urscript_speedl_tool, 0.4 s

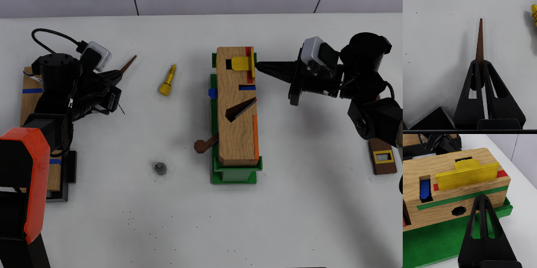R 111 769 377, -95 16 28, 28 0 96, 0. L -175 873 407, 45 61 66, 83 -1 -55, 6. Camera 913, 0 95 30, 100 0 0

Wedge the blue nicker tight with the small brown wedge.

speedl(in_tool([0.000, 0.000, 0.000, 0.00, 0.00, 0.00]), a=5) # right
rq_move(255) # right
speedl(in_tool([0.003, 0.003, -0.001, -0.01, -0.02, -0.01]), a=5) # left
rq_move(255) # left
